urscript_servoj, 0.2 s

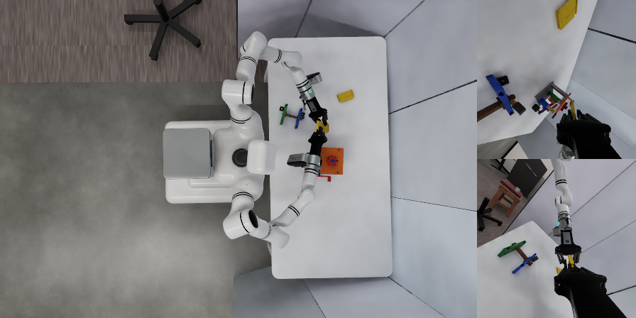R joints 32 113 -127 -68 -61 -29 35, 352 131 182, 27 91 -30, 65 6 76, 4. L joints -10 -81 126 66 24 49 -185, 371 158 164, 48 -80 -35, 65 7 76, 12. Camera -17 -50 2007, 0 3 -100, 100 -2 0
servoj([0.5503, 1.9728, -2.2223, -1.1795, -1.0635, -0.5045, 0.6058]) # right
rq_move(239) # right
servoj([-0.1735, -1.4090, 2.1991, 1.1466, 0.4155, 0.8508, -3.2364]) # left
rq_move(202) # left

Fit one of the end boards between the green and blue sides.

rq_move(255) # right
servoj([-0.1816, -1.4203, 2.2036, 1.1408, 0.4195, 0.8399, -3.2378]) # left
rq_move(206) # left
